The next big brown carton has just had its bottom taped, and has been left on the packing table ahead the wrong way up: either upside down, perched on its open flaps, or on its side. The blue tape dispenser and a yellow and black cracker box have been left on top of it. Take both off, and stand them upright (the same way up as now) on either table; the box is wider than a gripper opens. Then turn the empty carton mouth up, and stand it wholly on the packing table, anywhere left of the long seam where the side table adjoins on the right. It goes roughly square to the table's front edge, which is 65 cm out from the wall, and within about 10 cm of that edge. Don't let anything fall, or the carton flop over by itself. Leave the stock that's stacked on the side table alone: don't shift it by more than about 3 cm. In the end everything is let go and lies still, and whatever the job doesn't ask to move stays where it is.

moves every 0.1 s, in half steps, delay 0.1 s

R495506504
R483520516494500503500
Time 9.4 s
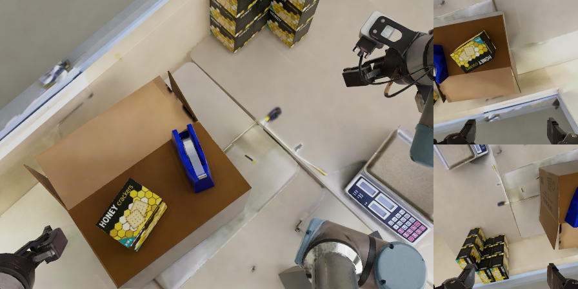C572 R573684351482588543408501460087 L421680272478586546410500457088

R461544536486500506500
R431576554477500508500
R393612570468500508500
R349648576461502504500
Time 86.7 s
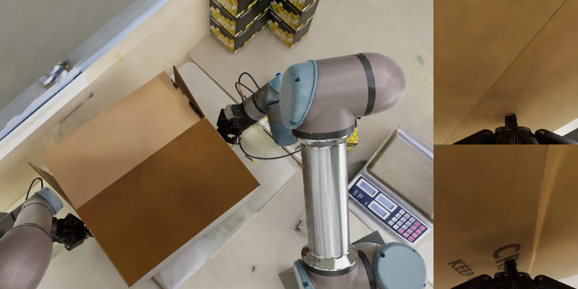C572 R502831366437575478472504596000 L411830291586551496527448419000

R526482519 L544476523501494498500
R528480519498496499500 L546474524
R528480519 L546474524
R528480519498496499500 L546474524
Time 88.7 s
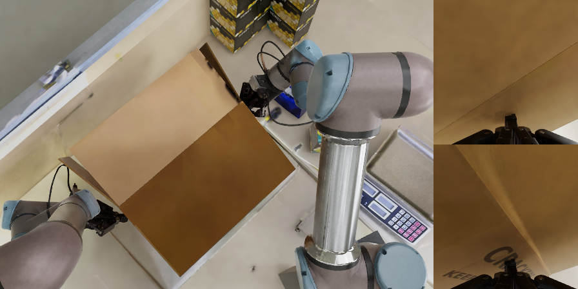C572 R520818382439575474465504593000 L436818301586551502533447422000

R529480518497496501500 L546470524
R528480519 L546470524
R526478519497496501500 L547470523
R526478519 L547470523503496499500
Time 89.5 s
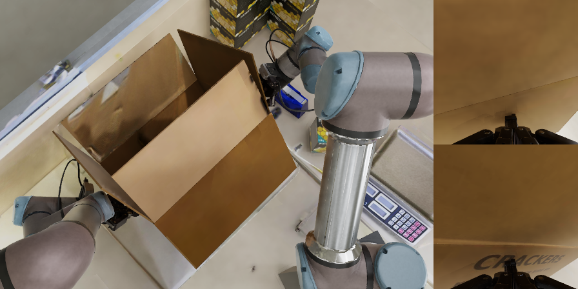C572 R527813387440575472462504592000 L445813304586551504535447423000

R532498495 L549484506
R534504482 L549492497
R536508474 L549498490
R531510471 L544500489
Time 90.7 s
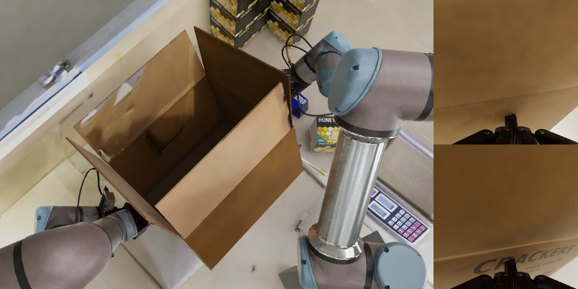C572 R540815381440575472461504592000 L459815297586551505537447423000

R522512458 L532500478
R522512458 L532502478
R525512457 L535502476
R527512453 L536504474
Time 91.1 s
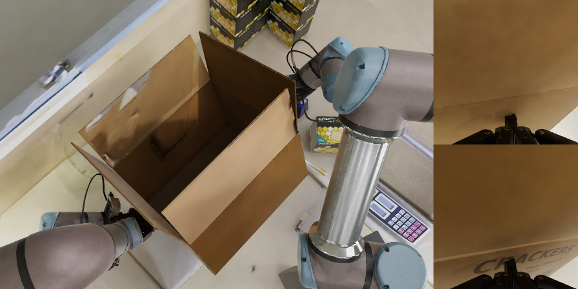C572 R543816378440575472461504592000 L463815293585552505537447423000

R527512453 L537504472
R528512451 L538504471
R528512451 L538504471
R523510456 L534502475
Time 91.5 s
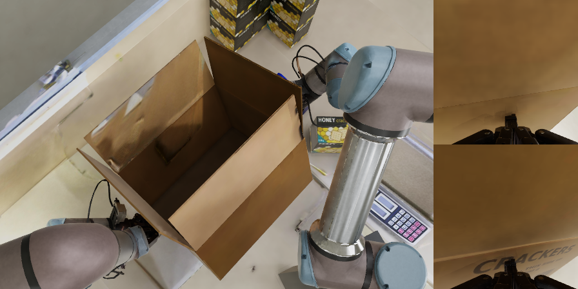C572 R547817373440575472461504592000 L467817289585552505537447423000

R523512456 L534504475
R523512456 L534504475
R526514455 L535506473
R527514453 L537506472
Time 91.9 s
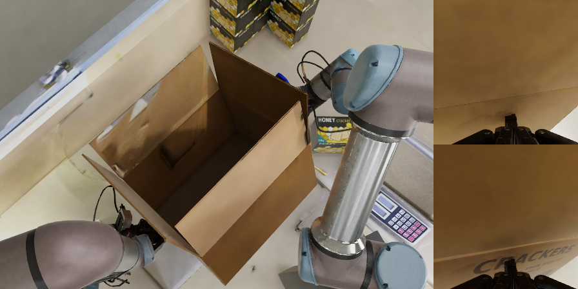C572 R551818370440575472461504592000 L470818285585552505537447423000

R527514453 L537506472
R527514453 L537506472
R528514451 L536506471
R522512458 L531504476
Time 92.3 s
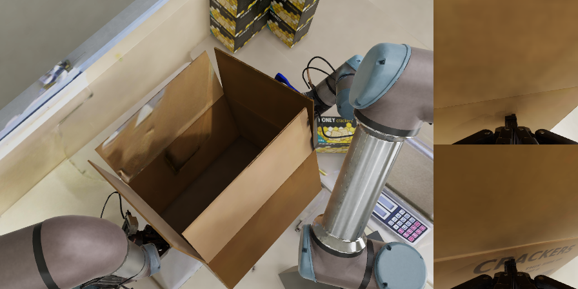C572 R555819365441575472461504592000 L474819281585552505537447423000

R521514457 L531506476
R521516457 L531508476
R523518456 L534510475
R524520454 L535512473
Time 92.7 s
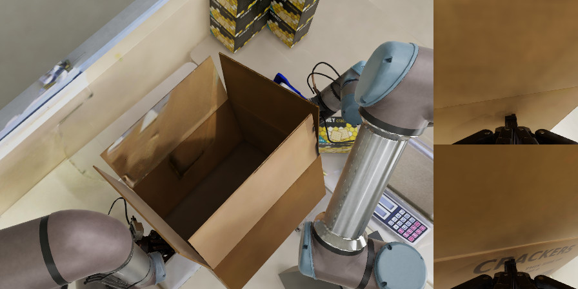C572 R558821362441575472461503592000 L477821277585552506537447423000

R525520452 L536512471
R525522452 L536512471
R525522452 L536512471
R521518457 L531510476
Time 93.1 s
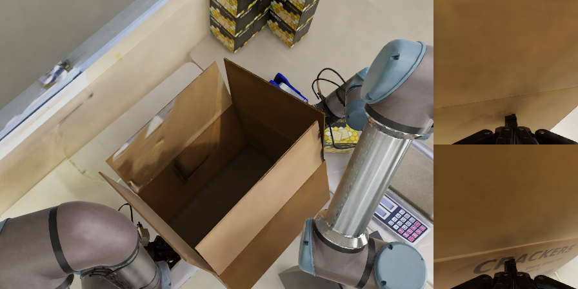C572 R562823358441575472461503592000 L481823274585552506537447423000

R521520457 L530512477
R520522458 L530514477
R521524457 L531516476
R522526455 L532518474
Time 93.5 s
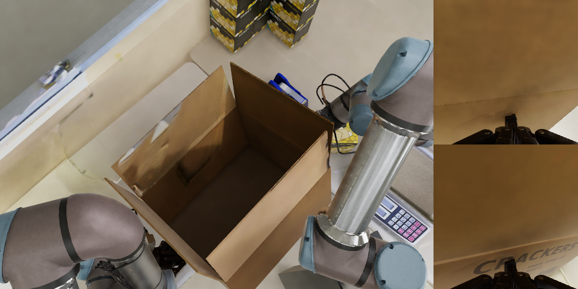C572 R565825355441576472461503592000 L485825270585552506537447423000

R522526455 L532518474
R523528453 L533518472
R523528453 L533520472
R518524457 L528516477
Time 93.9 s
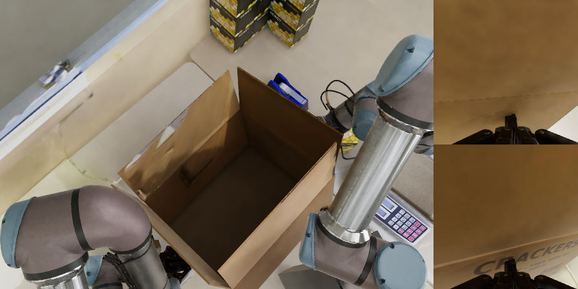C572 R569828351441576472461503592000 L488828266585552506537447423000

R515524458 L527516478
R515526458 L527518478
R515528458 L530520477
R518530457 L531522476
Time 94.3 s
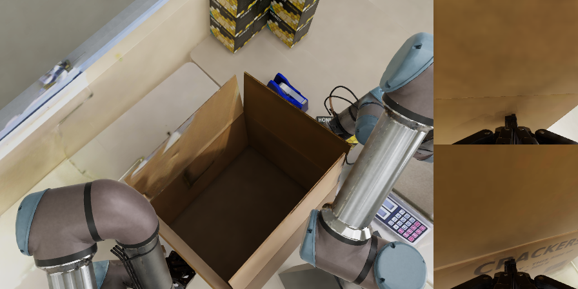C572 R572831348441576472461503592000 L491831263585552506537447423000

R519530456 L531524476
R517530455 L529522475
R504528471 L516520491
R490526485 L502518505
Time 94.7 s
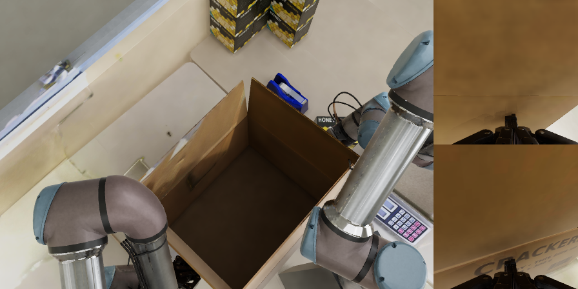C572 R575834344441576472461503592000 L494834260585552506537447423000

R478524499 L490518519
R473518504 L485514524
R468512510 L480508530
R465508515 L476502537
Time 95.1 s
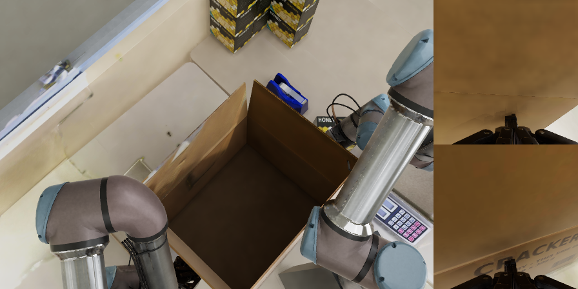C572 R573837346441576472461503592000 L493837261586551505537447424000

R463506519 L472500540
R459504521 L469498542
R459504521 L469498542
R458504523 L468496544
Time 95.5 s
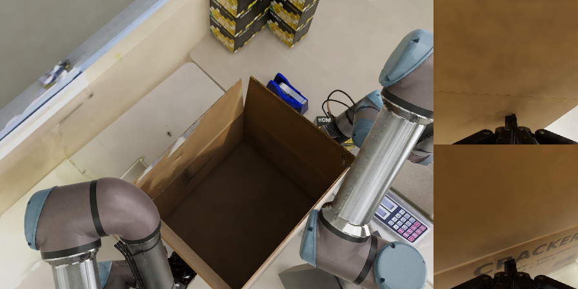C572 R570837350441576472461503592000 L490837265586551505537447424000

R458504523 L468496544
R464504517 L473496538
R464502517 L473496538
R462502516 L472496540
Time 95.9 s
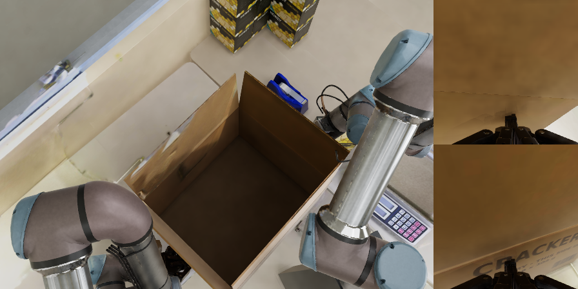C572 R566837354441576472461503592000 L486838269586551505536447424000

R460502520 L471494541
R459502521 L469494542
R459502521 L468494544
R457502522 L468494544
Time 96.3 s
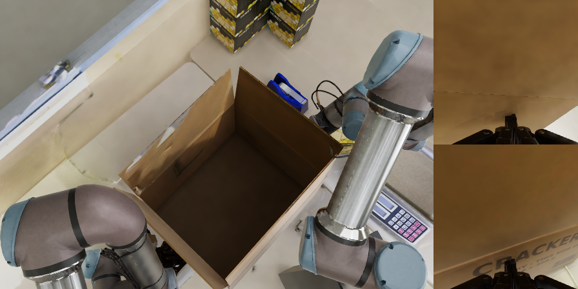C572 R562837358441576472461503592000 L482838273586551505536447424000

R457502522 L468494544
R460502520 L470494543
R460504520 L470494543
R460504520 L470494543
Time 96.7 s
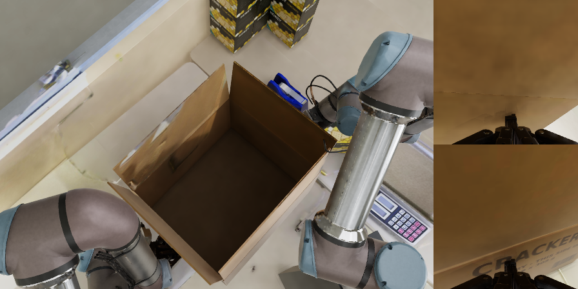C572 R558837362441576472461503592000 L479838277586551505536447424000

R460504520 L468494544
R459504521 L468494544
R457504520 L468494544
R457504520 L467494546
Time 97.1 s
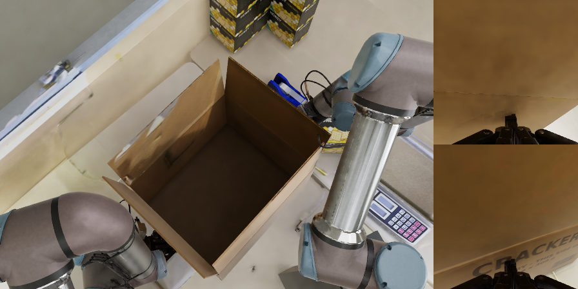C572 R555838366441576472461503592000 L475838281586551505536447424000

R457504520 L467494546
R461504518 L470494543
R460504520 L470494543
R460504520 L470494543
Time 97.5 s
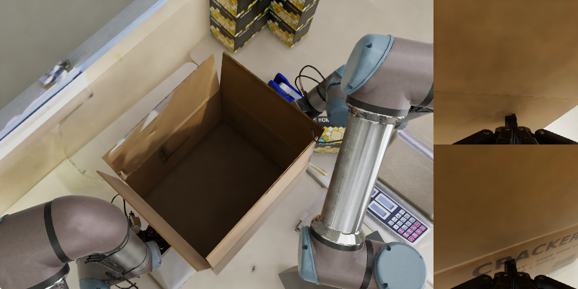C572 R551838371441576472461503592000 L471838285586551505536447424000

R460504520 L469494545
R459502521 L467494546
R460502520 L468494544
R461502518 L470492543
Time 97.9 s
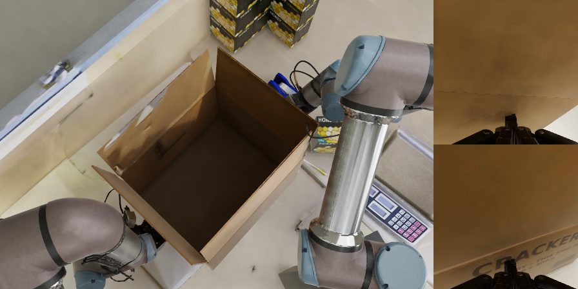C572 R547837375441576472461503592000 L467838290586551505536447424000

R462504516 L471492541
R470504509 L478492533
R471506507 L480494533
R472506506 L482494529
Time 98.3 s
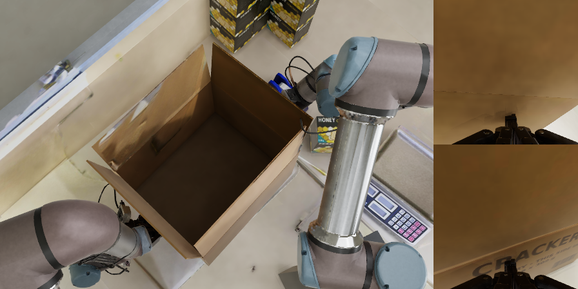C572 R544837378441576472461503592000 L464838293586551505536447424000

R473506504 L482494529
R475506505 L483494527
R476506503 L485494528
R477506501 L486494527
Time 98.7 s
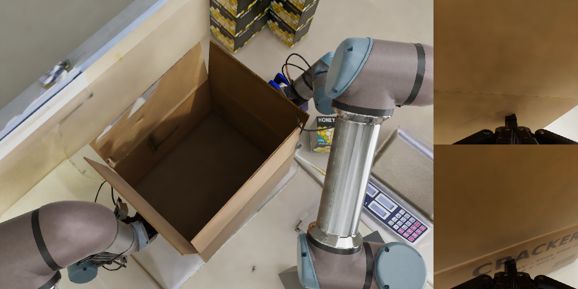C572 R542838381441576472461503592000 L462838295586551505536447424000

R478506499 L487494525
R480506499 L488496523
R481506497 L491496522
R482504495 L492496519
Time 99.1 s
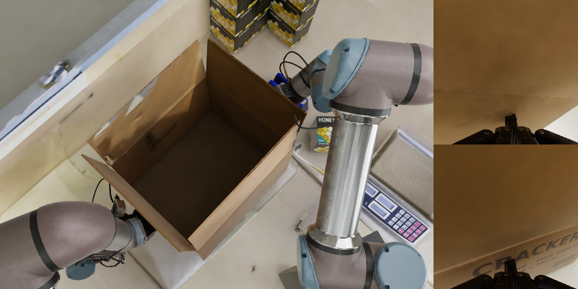C572 R540838382441576472461503592000 L460839297586551505536447423000

R483506493 L493498517
R484508492 L497500514
R487510491 L498500512
R488512489 L498502512
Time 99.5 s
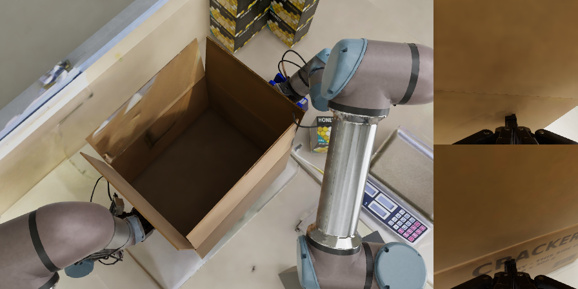C572 R539838383441576472461503592000 L459839298586551505536447423000

R488512489 L498502512
R488512489 L498502512
R488510489 L499502511
R488510489 L499502511
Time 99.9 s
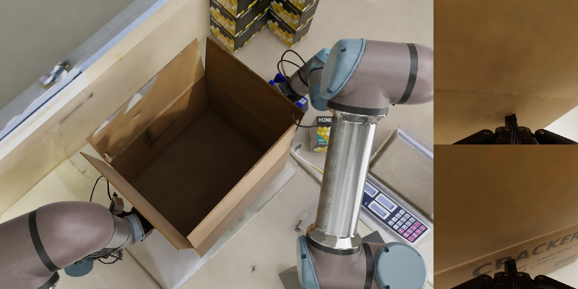C572 R539839384441575472461503592000 L459839299586551505536447423000

R488510489 L499502511
R488510489 L499502511
R488512489 L499502511
R488512489 L499502511
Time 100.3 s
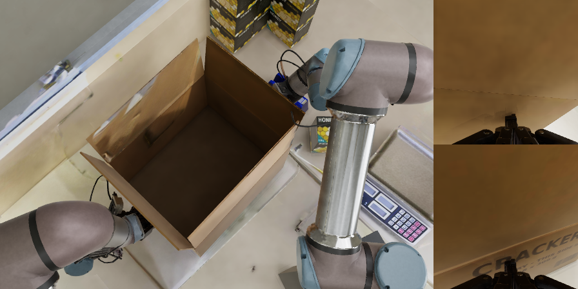C572 R539839384441575472461503592000 L458840299586551505536447423000

R487512491 L498502512
R488510489 L499502511
R488508489 L499500511
R490506488 L500498509
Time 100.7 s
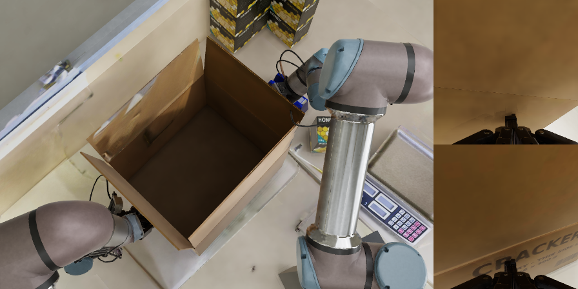C572 R538840385441575472461503592000 L458841300586551505536447423000

R491506486 L501498507
R491504486 L501498507
R500500500500500500500 L500500500500500500500
hold
R502500501 L498500499
R504500502 L497500496
R505500503 L496498495
R504500505 L496498495
R504500505 L496498495
R504500505 L497498496
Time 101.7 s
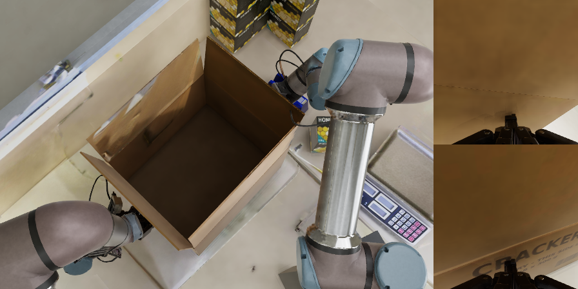C572 R538840385441575472461503592000 L457841300586551505536447423000

R505502503 L498498499
R504502502
hold
hold
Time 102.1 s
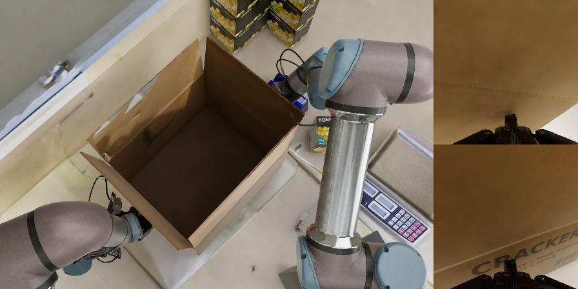C572 R539840385441575472461503592000 L457841299586551505536447423000

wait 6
R510504503 L490498497
R522508505 L479496493
R528512508 L472494492
R545480526500500500540 L452464475500500500540
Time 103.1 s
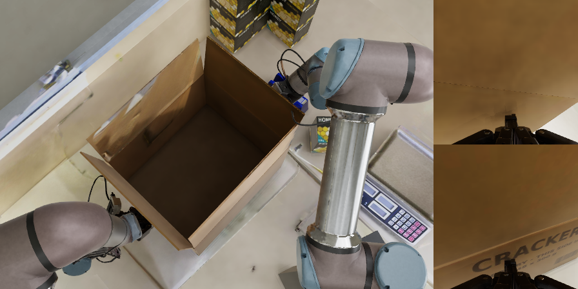C572 R540841386441575472461504592000 L456841299586551505536447423000

R559446543500500500540 L439434456500500500540
R573414559500500500540 L427408441500500500540
R581390573500500500540 L419390430500500500540
R565408557500500500540 L438412442500500500540
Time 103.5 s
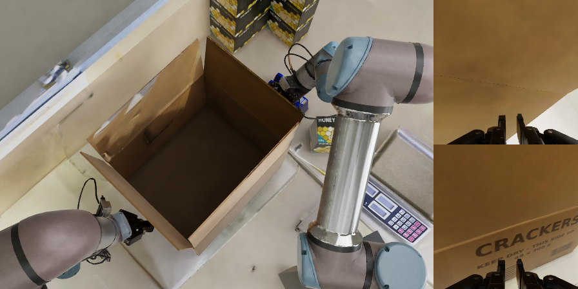C572 R547835391441575472461504592032 L448833294586551505536447423031

R545434540500500500540 L456438459500500500540
R526460523502500501540 L476464473500500500540
R514478512502500501540 L487482486500500500540
R507488508502500501532 L495492493500500500532
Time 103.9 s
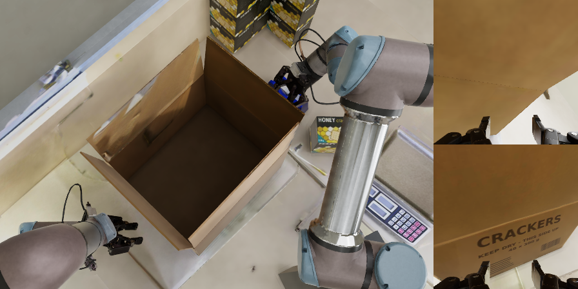C572 R552828395440575472461504592071 L443825289586551505536447423070

R504492505503500499517 L497496496500500500518
R501494503501500498508 L499498497500500500508
R499496502500500500507 L500500500500500500506
hold
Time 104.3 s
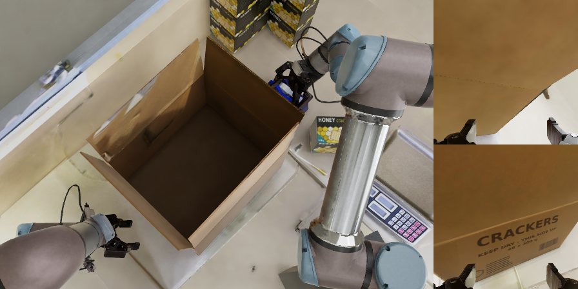C572 R553826396440575472461503592087 L443825289586551505536447423088

hold
hold
hold
hold
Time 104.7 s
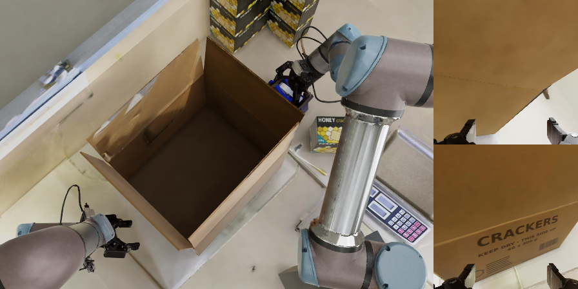C572 R553826396440575472461503592087 L443825289586551505537447423088

hold
hold
hold
hold
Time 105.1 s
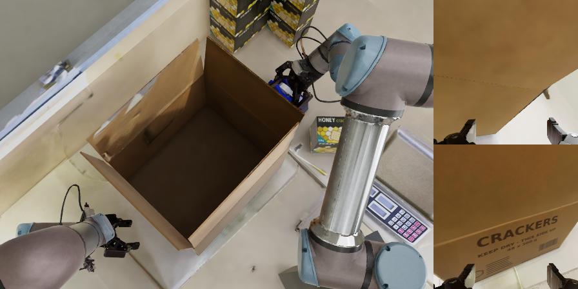C572 R553826396440575472461504592087 L443825289586551505537447423088

hold
hold
hold
hold
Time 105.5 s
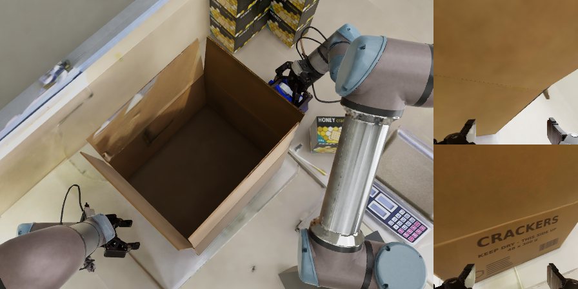C572 R553827396440575472461504592087 L443825289586551505537447423088

done
